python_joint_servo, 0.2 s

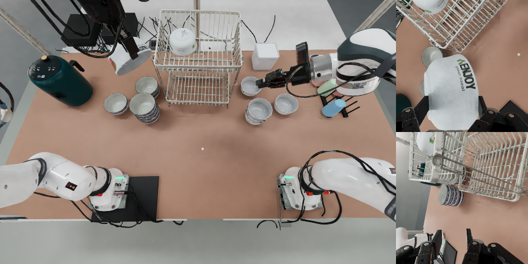R joints 1 -35 11 -152 74 116 -34, 371 -242 387, 12 84 -53, 21 -54 -81, 39. L joints -26 -17 -18 -90 5 80 10, 340 230 604, 18 5 -98, -76 -62 -17, 73. Camera -55 18 936, 36 1 -93, -1 -100 -2
right.servo_j([0.009, -0.618, 0.199, -2.652, 1.290, 2.019, -0.591])
right.gripper.move(0.039)
left.servo_j([-0.446, -0.299, -0.308, -1.575, 0.080, 1.400, 0.167])
left.gripper.move(0.073)

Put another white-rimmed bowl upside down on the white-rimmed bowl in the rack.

right.servo_j([-0.038, -0.524, 0.197, -2.588, 1.190, 2.016, -0.582])
right.gripper.move(0.040)
left.servo_j([-0.463, -0.258, -0.340, -1.568, 0.170, 1.410, 0.259])
left.gripper.move(0.034)
